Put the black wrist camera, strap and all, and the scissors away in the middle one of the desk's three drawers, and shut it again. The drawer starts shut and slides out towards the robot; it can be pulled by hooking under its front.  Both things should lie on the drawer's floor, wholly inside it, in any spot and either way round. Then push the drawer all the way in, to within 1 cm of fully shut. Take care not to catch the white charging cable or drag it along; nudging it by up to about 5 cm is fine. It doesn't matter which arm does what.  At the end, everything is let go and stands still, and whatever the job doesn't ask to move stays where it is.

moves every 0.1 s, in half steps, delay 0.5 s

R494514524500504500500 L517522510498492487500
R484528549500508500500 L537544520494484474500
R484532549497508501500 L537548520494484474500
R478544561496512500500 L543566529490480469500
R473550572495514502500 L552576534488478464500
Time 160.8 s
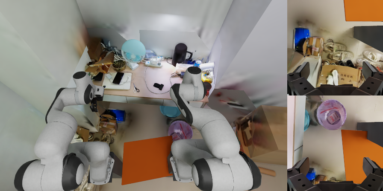C557 R560726386502600501503501400085e563644267 L409730383502600498502498400085e412643266

R475542562495512502500 L548564529489482471500
R474544568494514503500 L550570530488482468500
R470546575494516503500 L555572533488480464500
R472538562494514503500 L545558530492484470500
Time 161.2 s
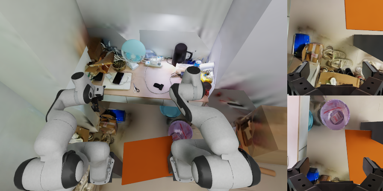C557 R560728391502600503502503400085e563642271 L412733384511599498508497400085e411642269

R471542568494514503500 L544566532492484470500
R470548575494514503500 L550570533490482465500
R475540562496514503500 L543558529493486471500
R472544567496514503500 L542566531492484470500
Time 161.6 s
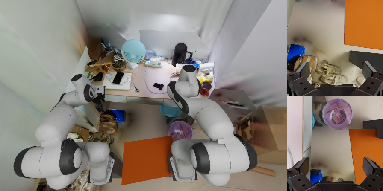C557 R558733399503600503498503400085e563638282 L419742388527596496517491402085e409638278

R471548573496516503500 L548570536491480467500
R478540561496514503500 L540558531492484473500
R476544567496514503500 L540566536491484472500
R477550574496516503500 L546570541491482467500
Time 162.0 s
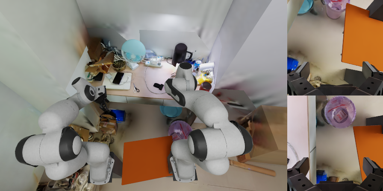C557 R555738408503600502493503400085e562636294 L426749391544590496524483404085e407636289

R481542563496514503500 L539560538494486474500
R478546568495514502500 L541568537491484472500
R477550574495514502500 L547572540491482467500
R481542563497512501500 L539558533492486473500
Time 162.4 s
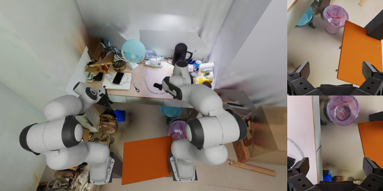C557 R551743417502600502488503401085e561635305 L432757394558581497530475408085e406635301

R479548571497512501500 L540566536492486470500
R479552575497514501500 L547570540489482466500
R483542564497512498500 L540558536493486471500
R482546570497514498500 L540568536492486470500
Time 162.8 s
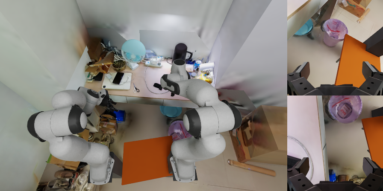C557 R548749426501600501482502402085e561636317 L439765399572570502536466413085e408637316

R479550578497514498500 L547574540492482466500
R483544564498512499500 L538560535493484471500
R479548571498512499500 L540570536493484468500
R478554577499512497500 L545574539493480464500
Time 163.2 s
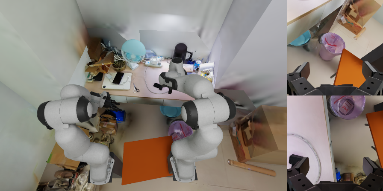C557 R546753434500600501478501402085e560638326 L445772402580559506537458417085e410640328

R480544564499510497500 L538558535496484470500
R475548569497512496500 L542568535495482468500
R474552575497514498500 L547572540494480465500
R477544562497512496500 L538558535496482470500
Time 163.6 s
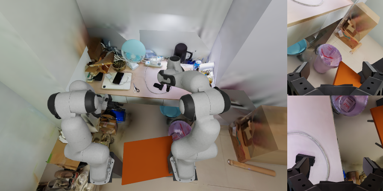C557 R544758442500600501473501404085e560642336 L451780406587547511537449423085e412646342

R477550570497512496500 L541568537495482468500
R477554574497512496500 L544572541494478462500
R482544561497510496500 L538558535495482468500
R481548567497512496500 L540566536496480466500
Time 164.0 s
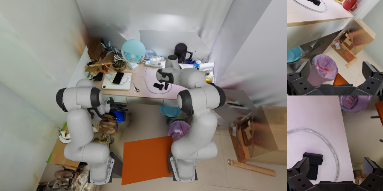C557 R542763451499600501468501405085e559646345 L457788410592534517536440428085e413656355

R481552572496514495500 L544572541495476463500
R485544560496512495500 L535556536497480469500
R485550563496510495500 L541564537496478466500
R484558566496512495500 L544570541495476463500
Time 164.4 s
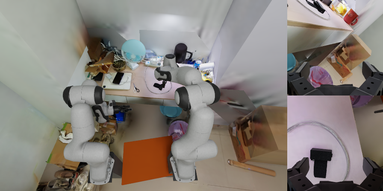C557 R538768460499600501464501407085e558652354 L463795414595520525532432434085e412667365

R489550553496510495500 L535556536497478469500
R490562547496508495500 L540564536496478466500
R493572537497508494500 L542570540494474462500
R494562527497506494500 L532556536497478469500
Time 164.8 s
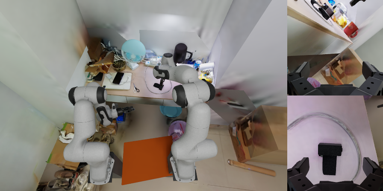C557 R535774469498600501459500409085e557660362 L470804418594505534526424440085e410683375

R496544519498506495500 L536564538494476465500
R497526514498504495500 L538568542493474459500
R500512512500504496500 L530556537493476467500
R501508510500504496500 L531560538493476464500
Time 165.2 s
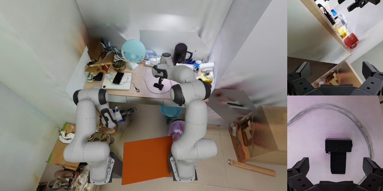C557 R534780475498600501456500410085e556667368 L475811421591494542520420444085e409696379

R501508507500504496500 L530558537492478466500
R502510505500504496500 L527554538492478466500
R500512504 L516542532494482474500
R500510504 L511538529496484475500
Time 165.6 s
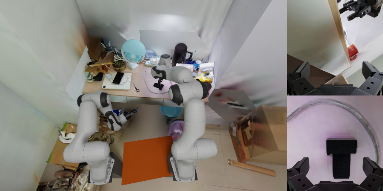C557 R533785477498600499455499411085e555671371 L481818425584482551513416448085e408712382

R498508503 L508532527495484476500
L508528527494484478500e522566485
L508526523495486481500e527558485
R503496499 L511526518496488482500
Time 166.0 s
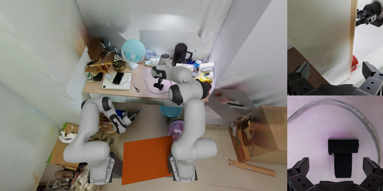C557 R533785477499600500454499411085e555671371 L487826428577473558506413452085e408727382

R503496499 L514524512497492485500
R502496497 L514524512497492485500
R500498496 L511524513497492485500e534544485
R500498496 L509520512496492486500e537538486
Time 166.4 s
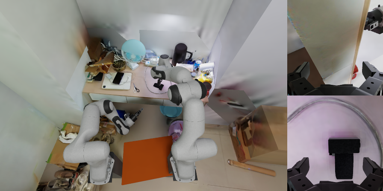C557 R533787478500600500454500411085e554673372 L489830431570468563501411453085e410736380

R500498496 L509516508499494490500
R500498496 L508512502499498493500
R499498497 L502510501
R499498497 L496510503
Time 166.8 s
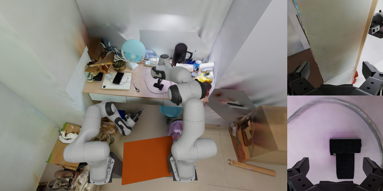C557 R533787478500600500454500411085e554673372 L490832432567465566498411455085e412740379

L495510502
L498508499
L501506498
L504504497
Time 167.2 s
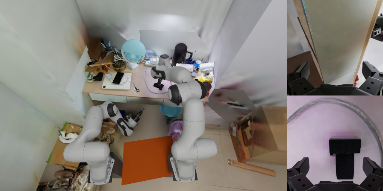C557 R533787478500600500454500411085e554673372 L492833433564463568496411455085e415743378

hold
hold
hold
hold
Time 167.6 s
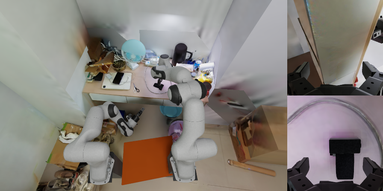C557 R533787478500600500454500411085e554673372 L491834434563463568495411456085e416744377

hold
hold
hold
hold
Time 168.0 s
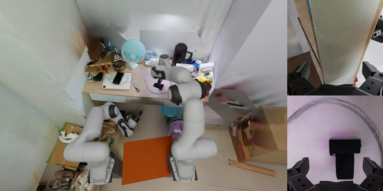C557 R533787478500600500454500411085e554673372 L492834433563462568494411455085e417745377

hold
R502510488 L502494529
R504520477 L505488556
R503528470 L509488578500498500500
R502532467 L516492589
R502540476 L520494575e529498498
R503544486 L522494558e531496499
R503544495 L521486532
R503544504 L517478514497504505500
R501542510 L510468506497504505500
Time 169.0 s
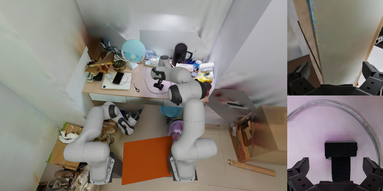C557 R533789475500600499454499411085e554672372 L491833440562461568494411455085e417745377

R502542513 L505460503497502505500
R501538514 L503454499496502507500e507430520
R503536515 L501452498494502506500e507426520
R503530515 L499462481496502507500
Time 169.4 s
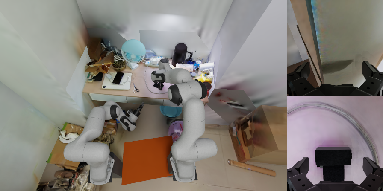C557 R533794472500600498454498411085e554672372 L492831449560460569493411454085e420745377

R502528517 L496470466
R502522517 L494470449
R504520518 L492470436
R504516518 L491470417
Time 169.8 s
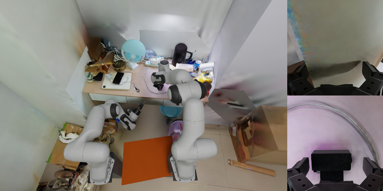C557 R533798471500600498454498411085e554673373 L493826450561460569493411454085e420741378

R504516518 L489470405
R504516518 L491470410
R504516518503500499460 L490470403
R503516515503500499460 L489470400
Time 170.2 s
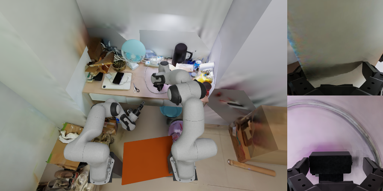C557 R533800471500600498454498411085e554674373 L493826446561461569494411455085e421738379

R503512515503502499460 L490470407498506503500
R502506513501502498460 L490470403498506503500e501464507
R501506507501500498460 L489470397498506503500e503466506
R500506504501500498460 L490470407
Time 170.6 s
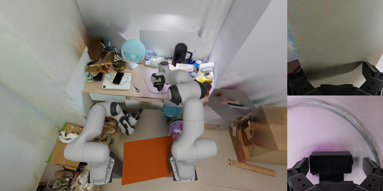C557 R533800471499600499454498411084e554675373 L492826435560461570495411455085e421737379

R501506503500500500460 L488470402
R499506502 L489472397
R499506502 L490470407
R500506500 L489472400
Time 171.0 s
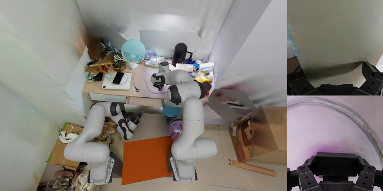C557 R533801472500600500454500411060e554676374 L490826423560461570495411455085e421736379

R500506500 L488472395
R501506498 L489472405
R501478498 L489474409
R501452498 L490476416
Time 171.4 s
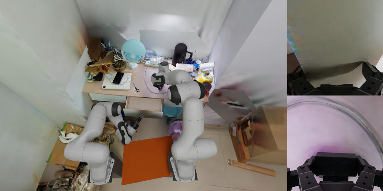C557 R533801473500600500454500411060e554676374 L489826411561462569495411455085e423736379

R499430497 L491486433
R498414495 L494494449
R500408488 L495500463e506506497
R500412484 L497504469e509508496
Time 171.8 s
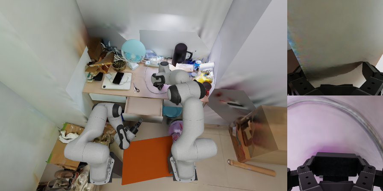C557 R533801473500600500454500411060e554676374 L488826399562462569495411455085e424738378

R499432481 L496504470
R498452478 L498514476
R498468476 L499518481
R498476476 L501520487
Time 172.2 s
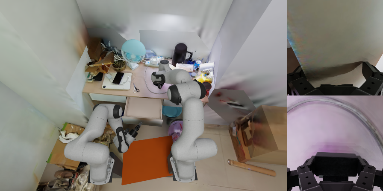C557 R534796475500600501454501411060e554675373 L487826393561462569494411455085e425740378

R498476476 L504522493
R498476476 L505524496e518524489
R497478477 L505526498e519526486
R496480479 L508526498
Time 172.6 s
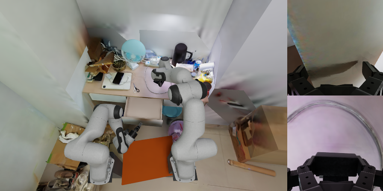C557 R534789476500600501454501411060e554671371 L486827391562462568495411456085e426741377

R495486484 L510518494
R494494490 L508512493
R496500495 L504508493
R496506500 L504506493
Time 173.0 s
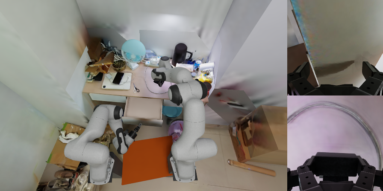C557 R534789475501600500454501411060e554671371 L485829391562463569496410456085e426742377

R496506503 L503504495
R497506505 L503504495
R498504508
R498504508
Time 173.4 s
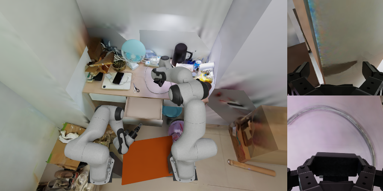C557 R534786473501600500454500411060e554668369 L486832391563463569496410456085e428744376

R500504509
R500504509
R500504509
R500504509
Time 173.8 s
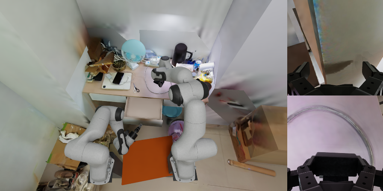C557 R533786472500600499454499411060e554668369 L486832390563463568495410456085e428745375

R500504509
R501504507
R501502507
R500500504
R500500504
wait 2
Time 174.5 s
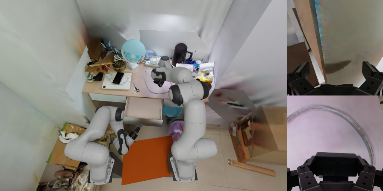C557 R533786472500600500454500411060e554668369 L487832390563462568495411456085e428745375

hold
hold
hold
R489500471498490499490
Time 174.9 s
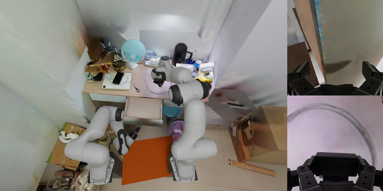C557 R533787473500600500454500411060e554669369 L487832390563462568495411456085e428745375

R477500443498478499490
R470500426498472499490
R466496405501468498490
R468490393502464497490
R474484394503466495490
R477482389504464493490
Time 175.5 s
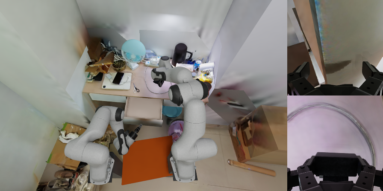C557 R532787473499600500456500410060e554668369 L487832390563462568495411456085e428745375

R478482387504462493490
R480484393504464493490
R478486392504462493490
R479488390504462493490
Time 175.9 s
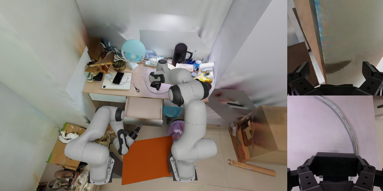C557 R524789462497600498473498404060e554664366 L487832390563462568495411456085e428745375

R482488396504464493490
R482488393504464493490
R480488393504462493490
R481488398504464493490
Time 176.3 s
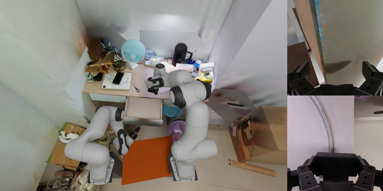C557 R519789451497600498488498401060e553659361 L487832390563462568495411456085e428745375

R481502398506464494490
R483514399507462492490
R486522405506466494490
R495546424504474493490
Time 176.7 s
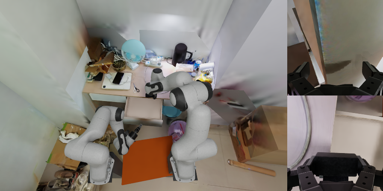C557 R514789439497600498506498400060e552654355 L487832390563462568495411456085e428745375

R503562442504482493490
R508570461505488496490
R511586476503492495490
R512598484503496495490
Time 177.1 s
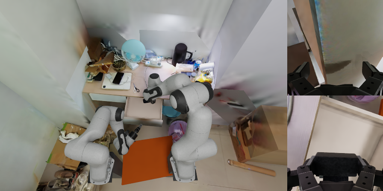C557 R508791427497600498523499403060e551651352 L487832390563462568495411456085e428745375

R510594487
R504596493
R499596497
R497588501
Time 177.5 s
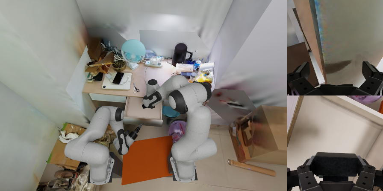C557 R506798420498600499532499405060e549653353 L486832390562462569495411456085e428745375

R497582501
R497576501
R497562501
R499552502
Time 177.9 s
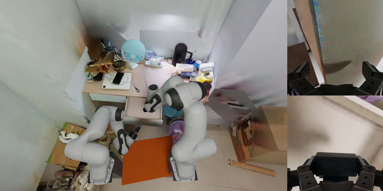C557 R508812418499600498534499406060e547660360 L486832390562462569495410456085e428745375

R499540502
R500532500
R500522500
R498516499
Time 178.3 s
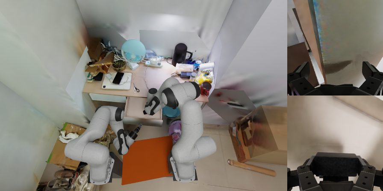C557 R508824418499600498534499406060e543668367 L486832390562462569495410456085e428745375

R499510497
R499506497
R499502497504500497525
R500502496504500497525
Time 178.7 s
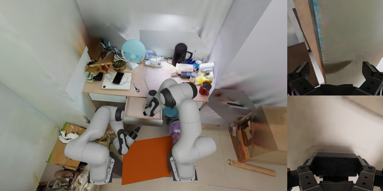C557 R508831419499600498533499406060e542673370 L486832390562462569495410456085e428745375

R500502496504500497525
R500502496504502497518
R501502494502502497507
R502502492
